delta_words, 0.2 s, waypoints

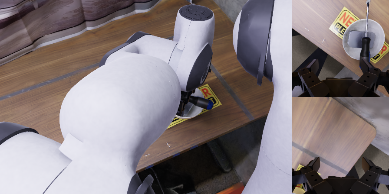R 428 742 616, 1 100 -1, 84 -1 -54, 85. L 119 716 448, 5 100 -3, 45 1 89, 85. Camera 897, 0 84 55, 100 0 0

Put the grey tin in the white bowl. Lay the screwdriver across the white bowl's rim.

R right 0 tipaway 0 L left 18 up 4 near 30 tipaway 1 cw 1
